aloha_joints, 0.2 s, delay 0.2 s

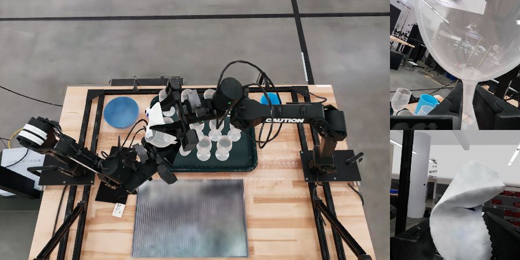R joints -5 107 99 25 -23 1, -12 112 485, -30 92 26, 95 28 11, 38. L joints -21 92 37 81 -55 -4, -4 63 311, 58 -78 23, -79 -46 41, 8. Camera -302 4 1047, 42 1 -91, -1 -100 -1
[-0.370, 1.600, 0.640, 1.408, -0.968, -0.078, 0.10, -0.084, 1.874, 1.736, 0.434, -0.405, 0.014, 0.48]

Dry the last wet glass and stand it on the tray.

[-0.370, 1.600, 0.640, 1.408, -0.968, -0.078, 0.00, -0.083, 1.877, 1.678, 0.501, -0.403, 0.014, 0.44]
